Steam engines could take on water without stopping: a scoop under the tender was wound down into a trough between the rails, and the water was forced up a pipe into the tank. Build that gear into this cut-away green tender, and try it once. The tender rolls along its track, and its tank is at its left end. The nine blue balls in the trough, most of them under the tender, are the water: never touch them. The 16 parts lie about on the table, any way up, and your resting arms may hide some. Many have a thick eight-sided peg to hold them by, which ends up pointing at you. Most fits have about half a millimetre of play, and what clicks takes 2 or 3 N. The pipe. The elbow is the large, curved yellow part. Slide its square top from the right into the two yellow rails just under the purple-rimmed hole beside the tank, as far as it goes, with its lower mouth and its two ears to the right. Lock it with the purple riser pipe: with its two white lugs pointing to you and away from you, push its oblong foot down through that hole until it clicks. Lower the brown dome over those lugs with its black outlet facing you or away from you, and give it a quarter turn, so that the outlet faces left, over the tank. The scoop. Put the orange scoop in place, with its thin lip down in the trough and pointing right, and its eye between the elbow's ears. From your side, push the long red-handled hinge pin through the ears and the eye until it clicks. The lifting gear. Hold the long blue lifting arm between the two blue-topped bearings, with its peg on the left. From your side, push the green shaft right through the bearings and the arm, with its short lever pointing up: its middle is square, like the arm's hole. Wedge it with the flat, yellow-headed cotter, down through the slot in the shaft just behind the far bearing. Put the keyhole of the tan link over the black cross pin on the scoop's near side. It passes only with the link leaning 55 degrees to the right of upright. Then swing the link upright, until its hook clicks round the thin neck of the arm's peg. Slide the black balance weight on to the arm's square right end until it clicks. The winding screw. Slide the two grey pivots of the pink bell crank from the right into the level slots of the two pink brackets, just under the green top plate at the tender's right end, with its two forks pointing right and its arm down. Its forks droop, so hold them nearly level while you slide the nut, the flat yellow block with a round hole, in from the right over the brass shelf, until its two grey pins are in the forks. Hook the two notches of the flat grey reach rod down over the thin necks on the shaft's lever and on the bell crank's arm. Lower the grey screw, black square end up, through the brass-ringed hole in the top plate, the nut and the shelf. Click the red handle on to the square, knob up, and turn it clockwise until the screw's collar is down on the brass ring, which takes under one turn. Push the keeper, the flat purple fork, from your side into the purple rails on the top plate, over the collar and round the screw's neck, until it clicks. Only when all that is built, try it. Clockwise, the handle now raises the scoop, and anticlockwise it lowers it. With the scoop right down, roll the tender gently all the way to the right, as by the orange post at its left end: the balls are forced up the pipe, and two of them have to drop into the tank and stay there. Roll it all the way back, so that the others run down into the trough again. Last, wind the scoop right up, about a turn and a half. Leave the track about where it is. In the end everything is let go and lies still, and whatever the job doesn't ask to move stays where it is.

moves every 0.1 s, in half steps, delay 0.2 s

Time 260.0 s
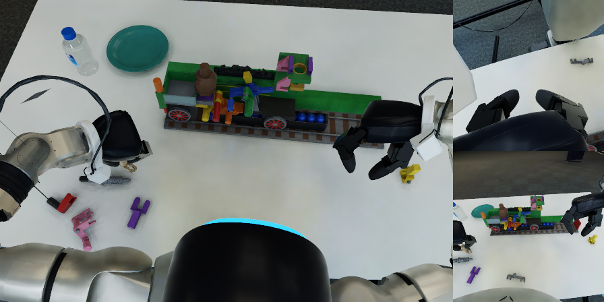C564 R560623301483588455406498533024e585602265 L454645318475596514595522524012e428596268

L519488505507516505491
L521488507507516505491
L524486509509518505491
L523486507507520505491
L521488505507518505491
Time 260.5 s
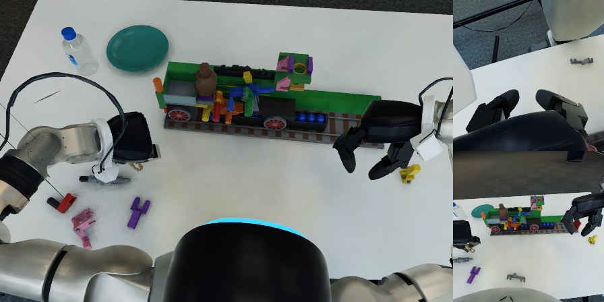C564 R560623301483588455406498533024e585602265 L458645318471594519595527513012e428598270

L517488506506512501491
L511488504506506499491
L511486504506504497491
L511486504506502497491
L511486504504502497491
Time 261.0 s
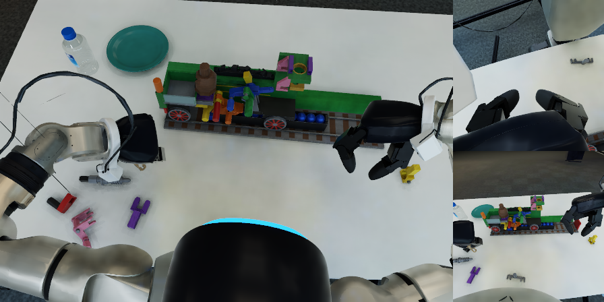C564 R560623301483588455406498533024e585602265 L459645318469592522595530506012e428599272

L509486505505502495491
L507490505
L506494501
L504498499
hold
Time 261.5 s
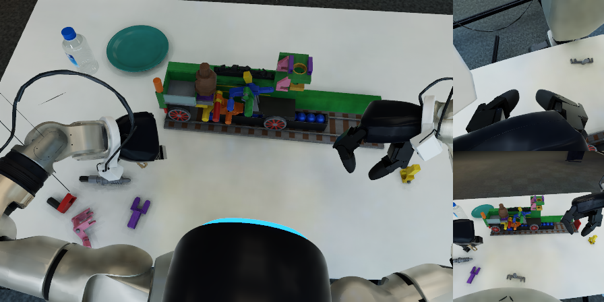C564 R560623301483588455406498533024e585602265 L460644319470592525595529506012e428599272

hold
hold
hold
L512500502501514508491
L527500506504528516491
L533502507507536523491
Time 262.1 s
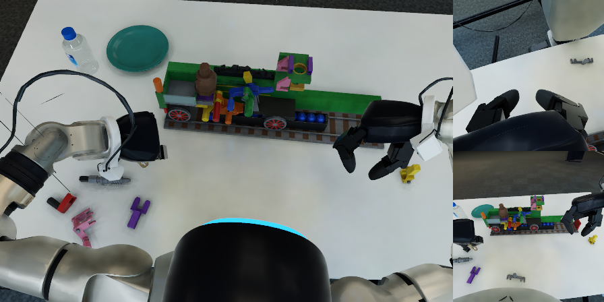C564 R560623301483588455406498533024e585602265 L461643319471592525596529504012e429600273

L527508506510536529491
L529508506510536529491
L531508506512538529491
L531508508512538529491
L530510510515536530491
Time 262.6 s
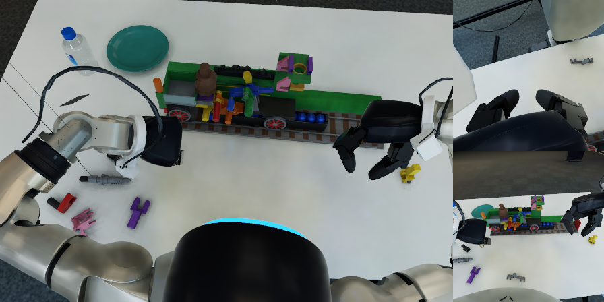C564 R560623301483588455406498533025e585602265 L470643321467585541588544481012e432604281

L530510510515536530491
L530510512516536530491
L532510512516536530491
L532510513518534530491
L532510513520534529491
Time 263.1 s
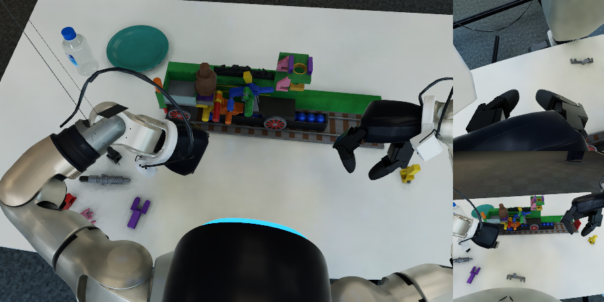C564 R560623301483588455406498533025e585602265 L478644323466573560570562464012e438607290

L531508516521534531491
L533508517523532531491
L533508517523532531491
L531510520525530531491
L531508520527530530491
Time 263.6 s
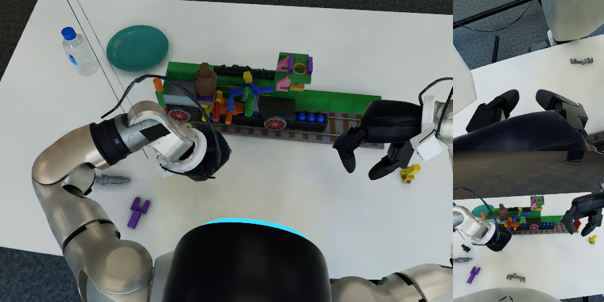C564 R560623301483588455406498533025e585602265 L487646326471557577546579459012e447609297

L531508522529530530491
L533508521528530528491
L534508523528530528491
L534508523530530528491
L532508526530528528491
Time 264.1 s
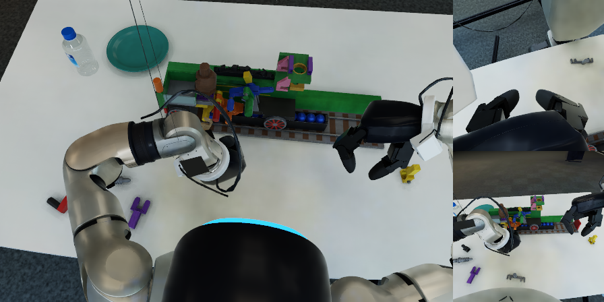C564 R560623301483588455406498533025e585602265 L495649329482538591521592466012e456610301

L530508524530526526491e540480512
L528506522528522524491e538474513
L525510519525522521491
L527512516523520519491
L527508520525522519491
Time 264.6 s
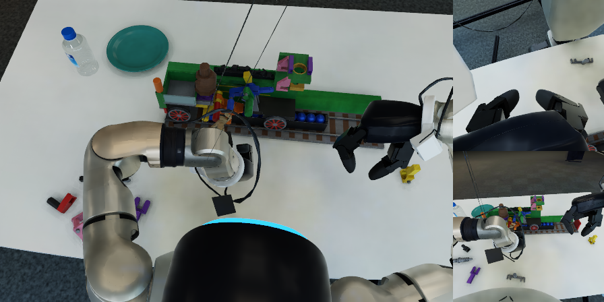C564 R560623301483588455406498533025e585602265 L502651333495519598500598481012e465608304

L528504522525520517491e539482504
L522504523522518515491e537478505
L517506518518514514491
L510506511514508510491
L510498515511508506491
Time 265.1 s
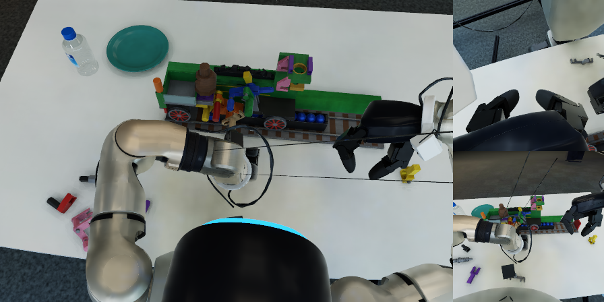C564 R560623301483588455406498533025e585602265 L507654336507506600488599494012e472606305

L509494519511506504491e520478501
L511494521509506505491e524472500
L509500519507504505491
L502504512505502503491
L501498510505504503491
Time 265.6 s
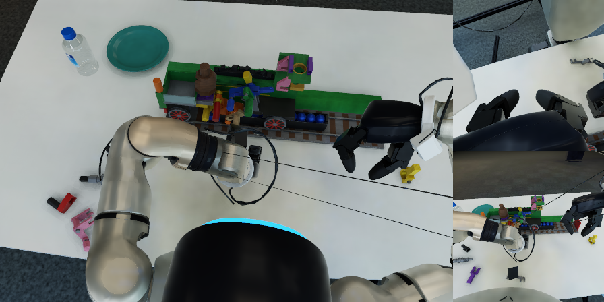C564 R560623301483588455406498533025e585602265 L509654339510502600485599499012e475604305

L503494506505504503491e510486499
L503494506507504503491e510486499
L501496504
L501496504
L503494504
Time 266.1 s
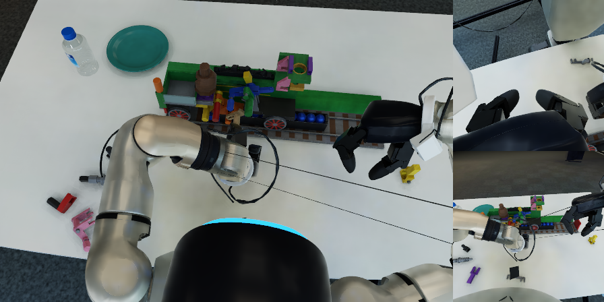C564 R560623301483588455406498533025e585602265 L509654339511501599484599500012e476602305

L503494504
hold
hold
hold
hold
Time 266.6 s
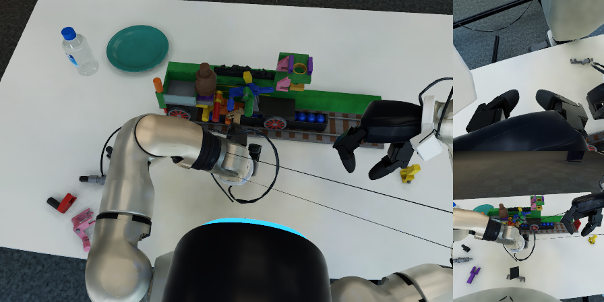C564 R560623301483588455406498533025e585602265 L509654340511500599484599502012e477602305

hold
L498500502
L497500505
L497500507
L497500507e512482498
L497498507e512482498
L494504501
L496504499
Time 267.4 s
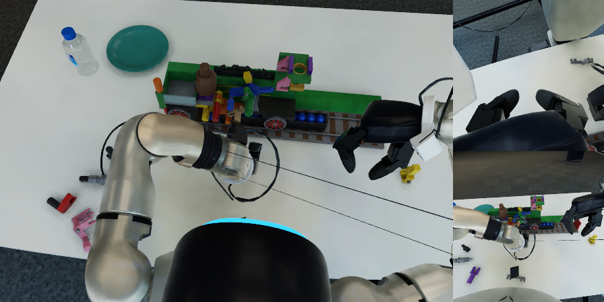C564 R560623301483588455406498533025e585602265 L509653341512499599483599503012e478601304

hold
hold
hold
hold
L500500502
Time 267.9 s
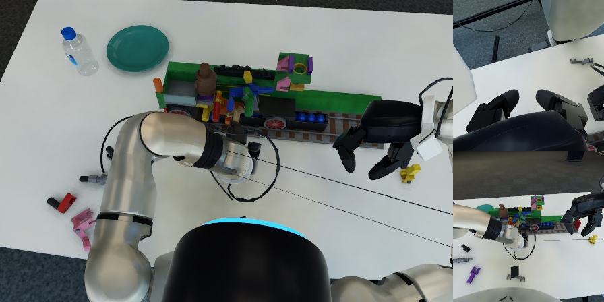C564 R560623301483588455406498533025e585602265 L508654341511500599484599502012e479599304

L501498506
L499498508
L501498508e514484496
L501498508e518482495
L499502506
L497504508
L497500508
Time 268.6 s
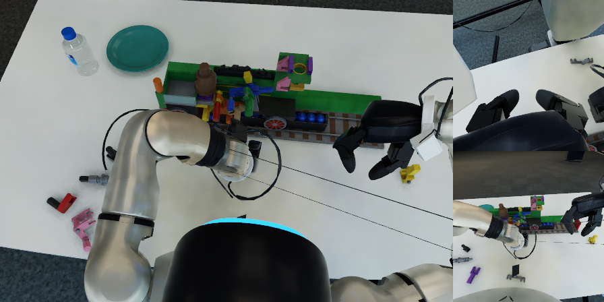C564 R560623301483588455406498533025e585602265 L509653342512500599484599502012e480598304

L499498510
L500498512
L502498512e514490496
L501498510e518488495
L497500508
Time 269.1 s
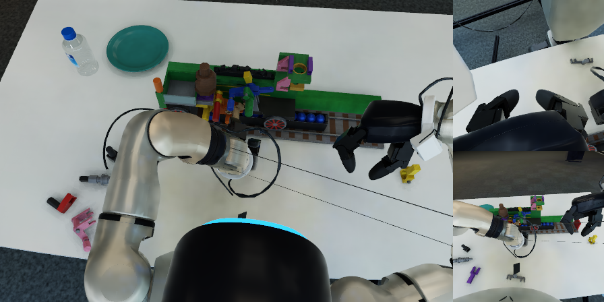C564 R560623301483588455406498533025e585602265 L509653344512500599484599502012e481597304

L497500508
L499500508
L499498508
L499498506
L500500500
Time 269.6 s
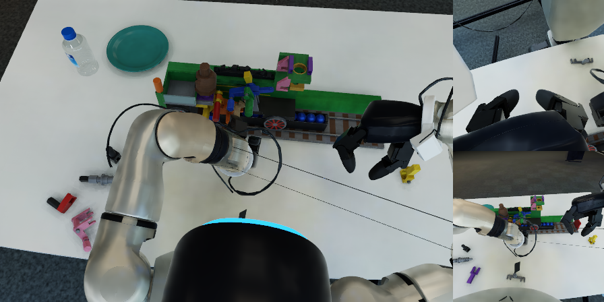C564 R560623301483588455406498533025e585602265 L509654345512501599484599501012e483596303

hold
hold
hold
hold
L498500502498500500491
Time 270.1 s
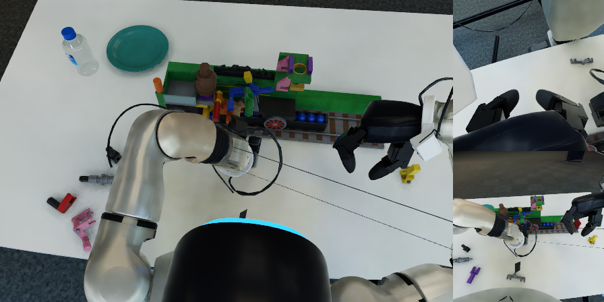C564 R560623301483588455406498533025e585602265 L509654345511500599484599502012e483596303

L499498506
L499498508
L499498510
L500500500
L500500500500500500491
L500498498
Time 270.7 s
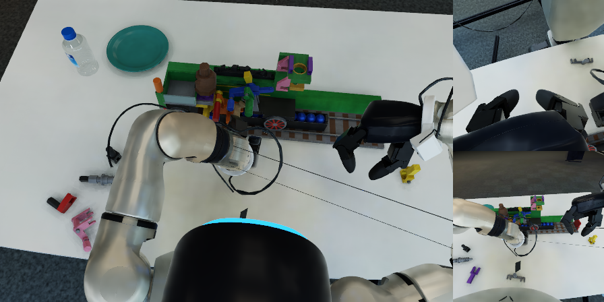C564 R560623301483588455406498533025e585602265 L509654345511502599483599500012e483596303

hold
hold
hold
hold
L498496500496500488491
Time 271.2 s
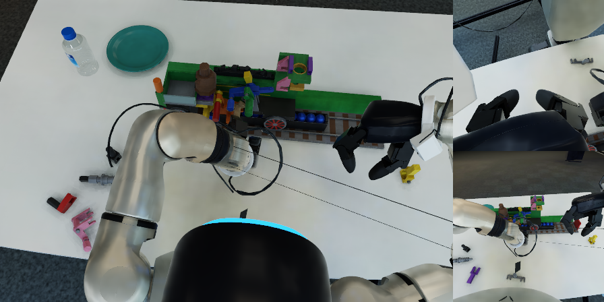C564 R560623301483588455406498533025e585602265 L509654344511502599483599500012e482596303

L498494500495502477491
L500496498495504468491
L500498498497504468491
L500498498497502468491
L502496500497502468491e476496501
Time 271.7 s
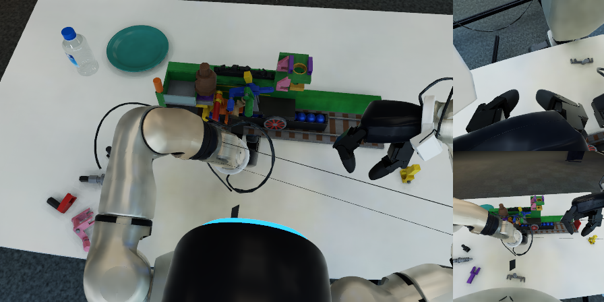C564 R560623301483588455406498533025e585602265 L508653344511504599499600496012e478595304

L502496500497502466491e480496499
L498498498497502466491
L498498498497502466491
L500500498497502466491
L502498498499502478491
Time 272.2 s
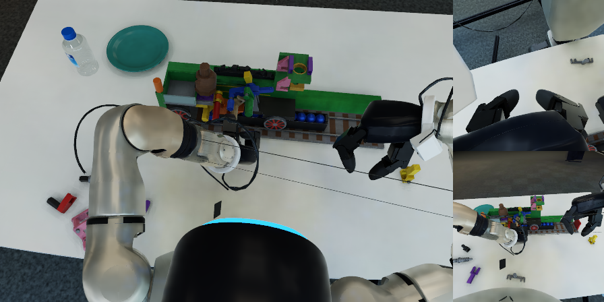C564 R560623301483588455406498533025e585602265 L507653345512504599524597494012e471595304

L504498497501502490491
L504500497
L504500499
hold
L504500499
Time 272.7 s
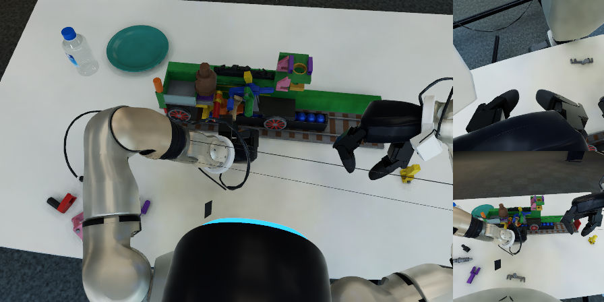C564 R560623301483588455406498533025e585602265 L507652345512503599532594493012e468596304

hold
hold
hold
hold
hold
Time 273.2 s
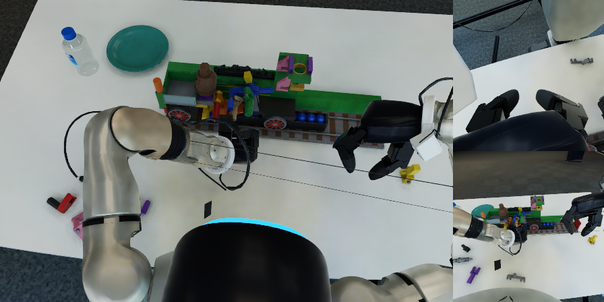C564 R560623301483588455406498533025e585602265 L507652345513502599533594493012e467597304

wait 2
L498500500496498488491
L494498501495494479491
L494496501496494470491
L496496501496498470491
L496498501498500470491e488508498
L496498501498500470491e492508499
L492500501498500470491
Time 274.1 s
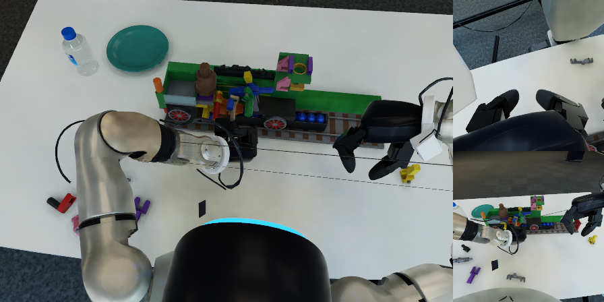C564 R560623301483588455406498533025e585602265 L507652345511504599551585491012e463600304

L494498501495498468491
L494498501495500468491
L494498501495500468491
L496498501499500480491
L498498500499500492491e504500501
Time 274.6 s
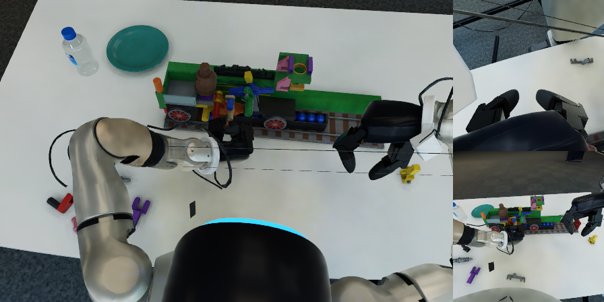C564 R560623301483588455406498533025e585602265 L506652345512504599571570489012e460603303

L496502501e508494503
L496504501
hold
hold
hold
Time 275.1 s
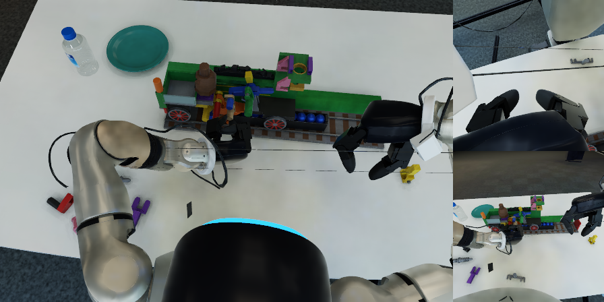C564 R560623301483588455406498533025e585602265 L505652345513503599573567489012e460604303

hold
hold
hold
L498500500
L500500500
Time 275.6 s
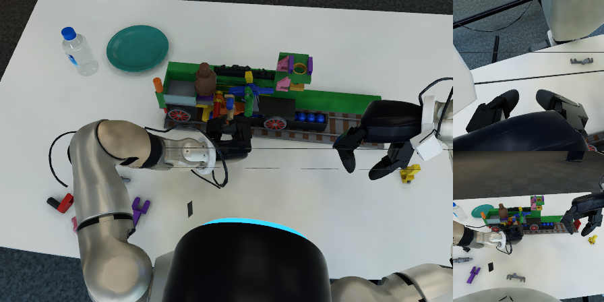C564 R560623301483588455406498533025e585602265 L505652345512504599573567488012e460604303

L500500502500498500518
L500500502502498500518
L500500500502500500515
L506498497500502500510
L506498497500504500508
L506498497500504500506
